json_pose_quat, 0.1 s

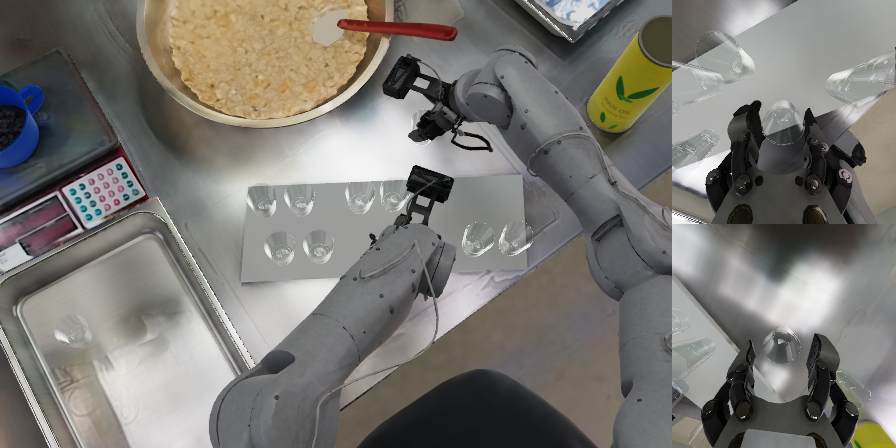R 600 -371 62, 38 21 -90, 49 -87 0, 76. L 411 -242 71, 27 -33 -90, -77 -63 0, 53. Camera 194 53 1194, 27 -16 -95, -51 -86 0
{"right": {"position": [0.600, -0.371, 0.062], "rotation": [0.057, -0.943, -0.248, -0.214], "gripper": 0.076}, "left": {"position": [0.411, -0.242, 0.071], "rotation": [0.096, 0.882, -0.417, 0.198], "gripper": 0.053}}

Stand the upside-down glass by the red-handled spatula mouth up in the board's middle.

{"right": {"position": [0.599, -0.371, 0.054], "rotation": [0.057, -0.943, -0.248, -0.213]}, "left": {"position": [0.410, -0.243, 0.065], "rotation": [0.097, 0.882, -0.417, 0.196], "gripper": 0.012}}
